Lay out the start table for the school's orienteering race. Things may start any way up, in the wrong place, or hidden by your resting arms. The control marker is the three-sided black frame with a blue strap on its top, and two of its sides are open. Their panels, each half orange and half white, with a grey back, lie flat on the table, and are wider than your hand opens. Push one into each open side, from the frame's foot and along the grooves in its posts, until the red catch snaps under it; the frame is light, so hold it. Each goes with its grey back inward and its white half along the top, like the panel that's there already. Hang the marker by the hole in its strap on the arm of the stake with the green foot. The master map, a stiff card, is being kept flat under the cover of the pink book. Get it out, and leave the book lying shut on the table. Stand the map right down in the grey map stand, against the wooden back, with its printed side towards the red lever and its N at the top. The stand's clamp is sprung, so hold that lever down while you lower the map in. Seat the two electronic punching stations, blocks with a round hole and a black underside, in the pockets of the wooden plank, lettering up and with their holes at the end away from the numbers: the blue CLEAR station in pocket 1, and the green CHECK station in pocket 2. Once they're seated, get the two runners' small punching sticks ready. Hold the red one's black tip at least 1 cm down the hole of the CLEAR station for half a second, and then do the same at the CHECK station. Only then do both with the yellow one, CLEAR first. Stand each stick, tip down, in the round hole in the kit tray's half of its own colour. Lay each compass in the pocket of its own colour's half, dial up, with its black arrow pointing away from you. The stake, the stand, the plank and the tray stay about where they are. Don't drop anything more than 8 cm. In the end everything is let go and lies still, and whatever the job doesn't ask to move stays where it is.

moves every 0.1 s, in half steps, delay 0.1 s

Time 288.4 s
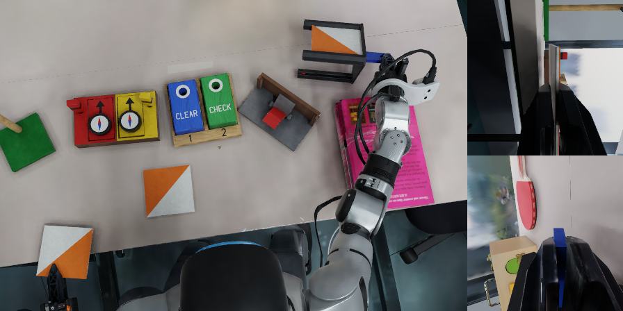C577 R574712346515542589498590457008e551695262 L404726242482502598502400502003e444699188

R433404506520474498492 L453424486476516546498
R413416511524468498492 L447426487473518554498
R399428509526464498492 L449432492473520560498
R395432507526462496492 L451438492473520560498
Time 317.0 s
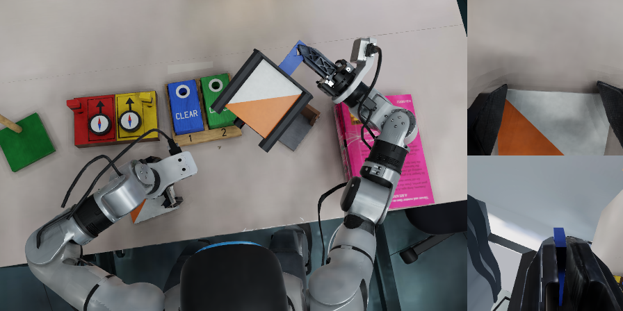C577 R522676332423474558496593536008e552687267 L464733283528595515545500411074e424681247

L453502510499458506500
L457504506497460506500
L460504503497464506500
L460506501498466504500e495502488
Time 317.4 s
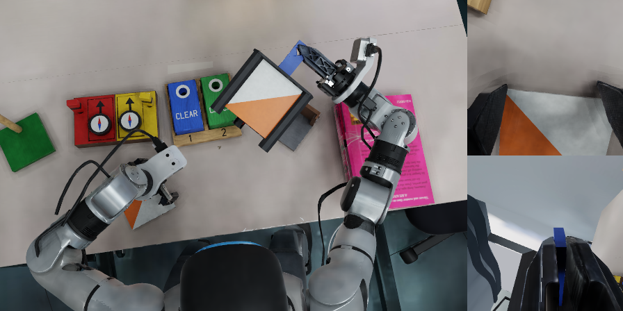C577 R522676332423474558496593536008e552687267 L460733284525595520562500421074e424683244

L460506499498466504500e491496487
L462506497496468504500
L464502497496470504500
L462504495495470506500
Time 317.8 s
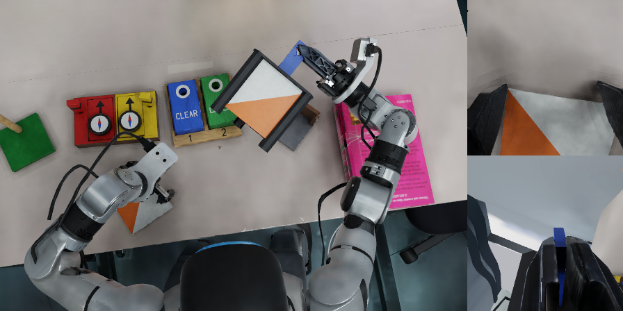C577 R522676332423474558496593536008e552687267 L456733285522594524574500432074e423684243

L466504493496470504500
L468504493498470504500e491494485
L465502491498472504500e487484485
L473504492496478504500
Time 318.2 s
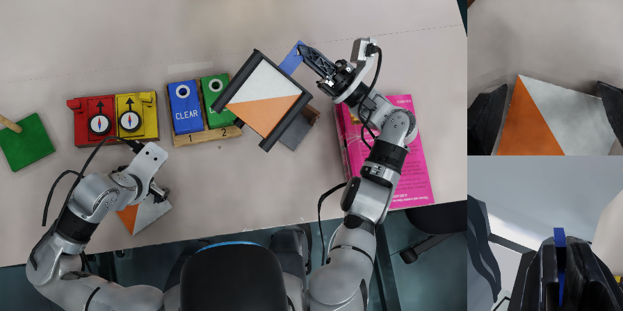C577 R522676332423474558496593536008e552687267 L452733284518595527583500445074e422685241

L480504496498480502500
L474504496498478502500
L478504496498484502500e491484489
L482504496498490502500e493482493
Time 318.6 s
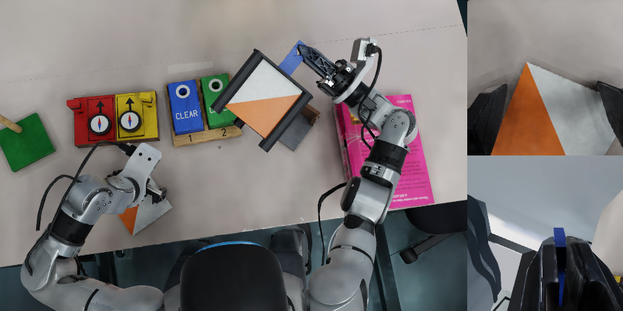C577 R522676332423474558496593536008e552687267 L451733283516594529588500453074e421684239

L486506495496496504500
L492506497
L500500500500500500500
hold
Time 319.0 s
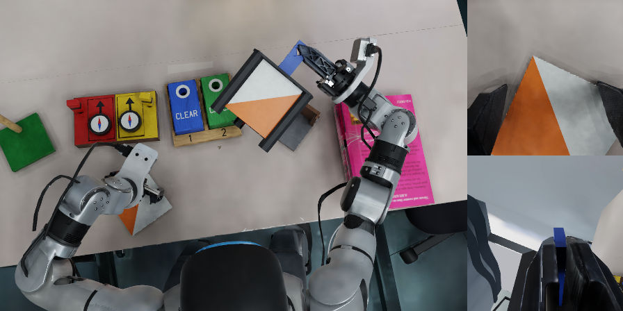C577 R522676332423474558496593536008e552687267 L450733283515595529589500454074e421682239

hold
L496500502
L496500502
L496500502
L496500502
hold
hold
L496500502
L496500502
L496500502
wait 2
L496500502
L496500502
L496500502
hold
L500492500500504502500
L504484498498510502500
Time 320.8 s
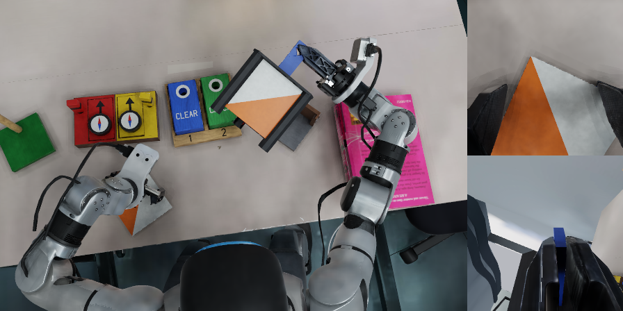C577 R522676332423474558496593536008e552687267 L450733283515595528588500453074e421682239

L506482499500514502500
L510484503502516500500
L510490505502516502500e497476510
L507490509504516504500e499472512
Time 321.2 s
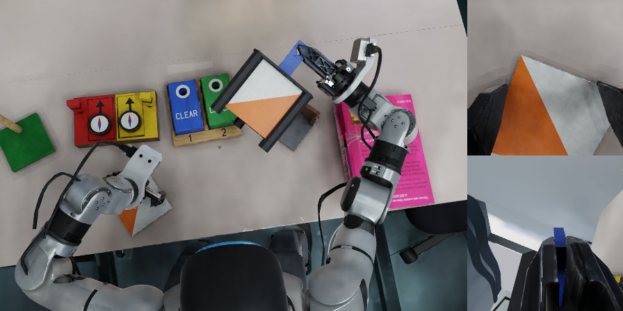C577 R522676332423474558496593536008e552687267 L452731282517595525584499445074e421681240

L507494507502516502500
L510498501502516500500
L507494507504516502500
L509492507504516502500
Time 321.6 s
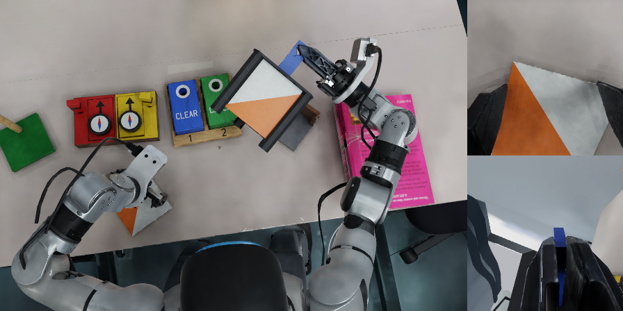C577 R522676332423474558496593536008e552687267 L453731281519596522578499438074e421678242

L507492509504516502500
L510494505502516502500e501480510
L509494507504516502500e501478510
L512494505502516500500
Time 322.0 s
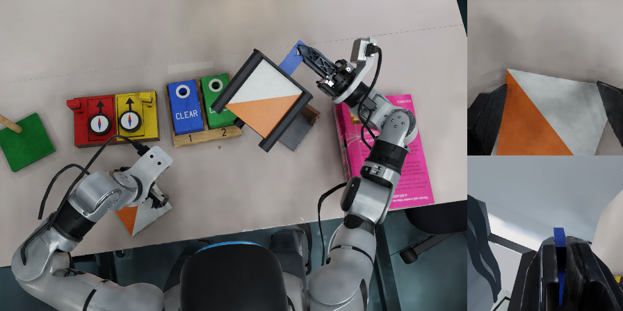C577 R522676332423474558496593536008e552687267 L455731281519596520572500431074e421677243

L510496503502516500500
L507494507504516502500
L509494509504516502500
L511492509504516500500
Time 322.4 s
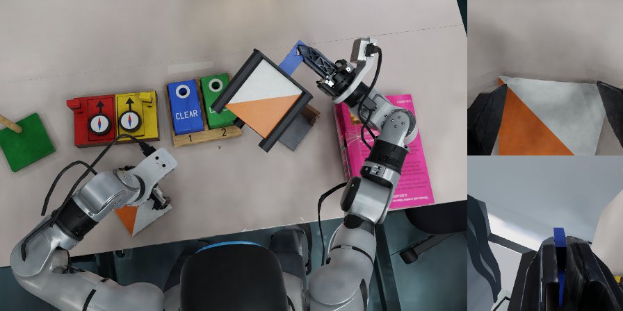C577 R522676332423474558496593536008e552687267 L456731281520597516566499425074e421675244

L511492509504516500500
L509492509504514500500
L507494511506510501500
L505494508506506501500
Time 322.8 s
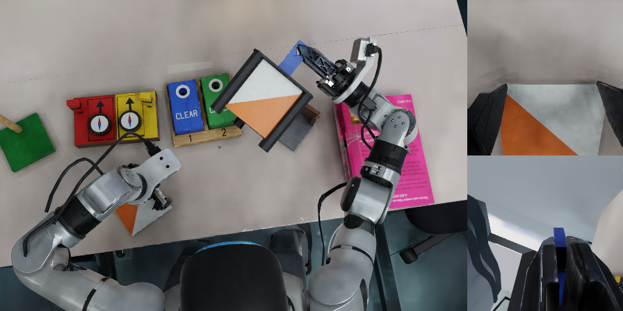C577 R522676332423474558496593536008e552687267 L457731280521597514560499420074e422675245

L505492510506502499500
L503492508
L503492508
L503492510
L503492510
L503492510
L503492510
L503492510
L503492510
L503492508
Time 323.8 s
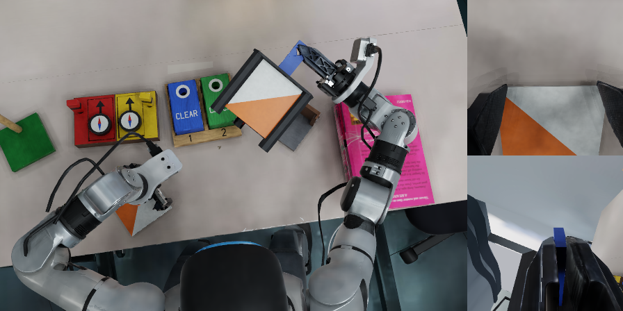C577 R522676332423474558496593536008e552687267 L458731281522596515559499420074e422674245

L501494506
L502496504
L500496504
L500496502
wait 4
Le504528498
Le510558497
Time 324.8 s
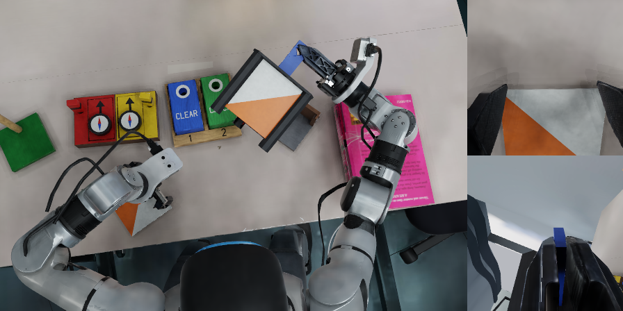C577 R522676332423474558496593536008e552687267 L458730281523596516559499419074e423677245

L495500506e518576496
L489492513506498505500e522568496
L485490517507496507500
L485490515507496507500
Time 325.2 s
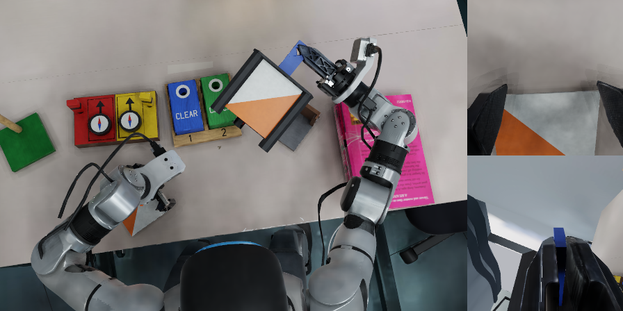C577 R522676332423474558496593536008e552687267 L458731281523596515559499419074e425686244

L492496505
hold
hold
hold
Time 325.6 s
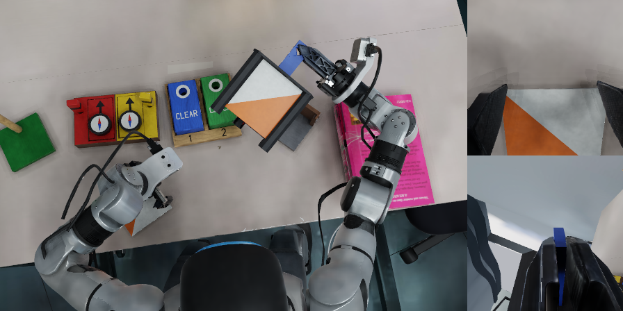C577 R522676332423474558496593536008e552687267 L458730282522596516559500419074e425687244

L500504502
L500506500
L502512500
L502516498
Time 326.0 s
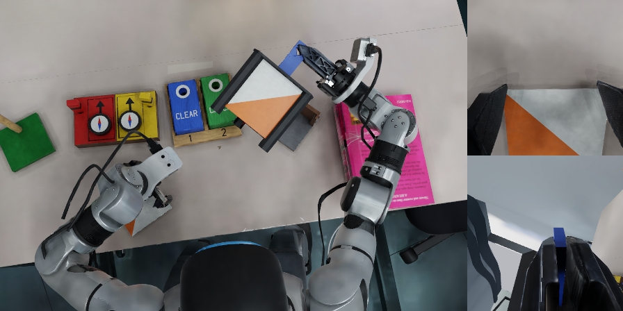C577 R522676332423474558496593536008e552687267 L458730282522596516559500419074e425688244

L502520498
L500520498
L500518498
L498516498
